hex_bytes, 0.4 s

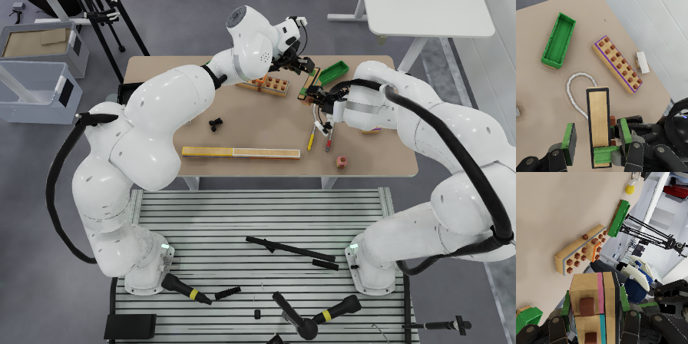R 169 872 692, -67 46 58, -58 -82 -2, 48. L 158 804 736, 64 75 15, 68 -47 -56, 50. Camera 1043, -1 91 41, 100 1 0

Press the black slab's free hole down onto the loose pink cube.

800800800800800800E6280B8068EA802803800648
